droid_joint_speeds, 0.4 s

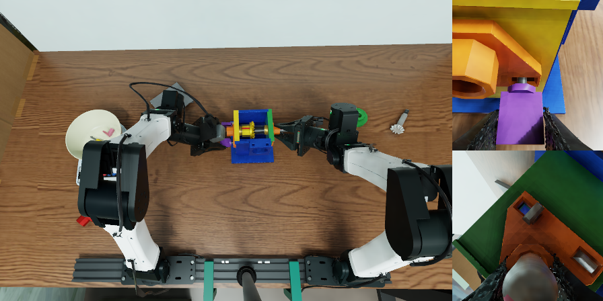R joints 5 104 45 17 -52 92, 383 -92 98, 41 82 -41, -69 -2 -72, 27. L joints -6 116 70 -35 54 79, 358 78 69, 1 -81 -59, -100 -2 2, 26. Camera 68 33 799, 34 4 -94, 0 -100 -4

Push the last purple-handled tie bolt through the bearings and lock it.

[0.00, 0.00, 0.00, 0.00, 0.00, 0.00, 0.73, -0.07, -0.01, -0.03, 0.11, -0.01, -0.12, 1.00]
